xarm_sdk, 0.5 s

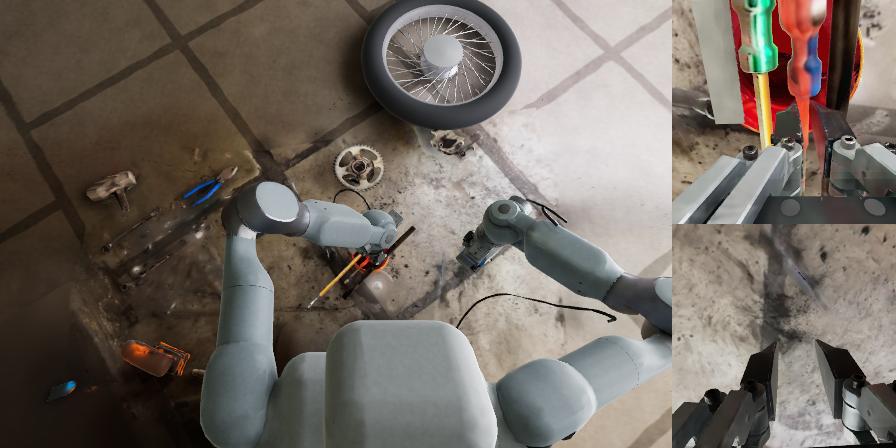R 377 -299 219, 0 0 -100, 70 71 0, 26. L 391 -22 123, 0 0 -100, -71 -70 0, 9. Camera 57 59 1498, 31 1 -95, 1 -100 -1
right.set_servo_cartesian([376.7, -299.2, 219.4, -180.0, -0.1, 135.3])
right.set_gripper_position(221)
left.set_servo_cartesian([391.1, -22.2, 123.0, -179.8, -0.1, -45.6])
left.set_gripper_position(75)

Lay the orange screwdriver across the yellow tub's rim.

right.set_servo_cartesian([376.7, -299.2, 219.4, -179.9, -0.1, 135.3])
right.set_gripper_position(230)
left.set_servo_cartesian([390.6, -23.6, 115.8, -179.9, -0.2, -45.8])
left.set_gripper_position(0)
